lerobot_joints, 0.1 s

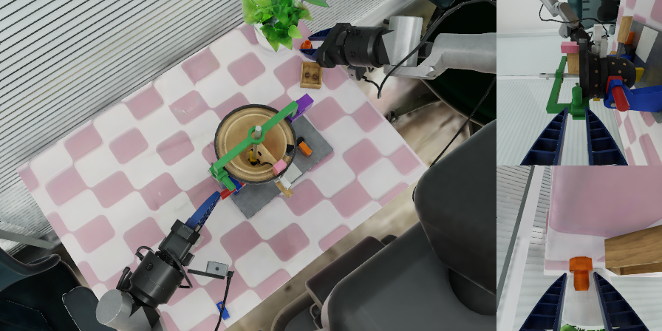R joints -44 -53 66 -67 145 -9 -50, 547 -269 32, 67 23 -71, -32 95 0, 37. L joints -8 50 -27 -71 159 69 -51, 337 160 174, 33 -94 1, 1 -1 -100, 23. Camera 153 208 1120, 20 -15 -97, -59 -81 0
{"right_j1.pos": -43.7, "right_j2.pos": -53.2, "right_j3.pos": 66.5, "right_j4.pos": -66.7, "right_j5.pos": 145.4, "right_j6.pos": -8.6, "right_j7.pos": -50.0, "right_grip.pos": 36, "left_j1.pos": -8.3, "left_j2.pos": 50.0, "left_j3.pos": -27.2, "left_j4.pos": -70.7, "left_j5.pos": 159.0, "left_j6.pos": 69.3, "left_j7.pos": -51.1, "left_grip.pos": 22}

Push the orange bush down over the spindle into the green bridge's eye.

{"right_j1.pos": -44.3, "right_j2.pos": -53.1, "right_j3.pos": 67.2, "right_j4.pos": -66.2, "right_j5.pos": 144.8, "right_j6.pos": -8.3, "right_j7.pos": -50.1, "right_grip.pos": 0, "left_j1.pos": -8.3, "left_j2.pos": 50.0, "left_j3.pos": -27.2, "left_j4.pos": -70.7, "left_j5.pos": 159.0, "left_j6.pos": 69.3, "left_j7.pos": -51.1, "left_grip.pos": 21}
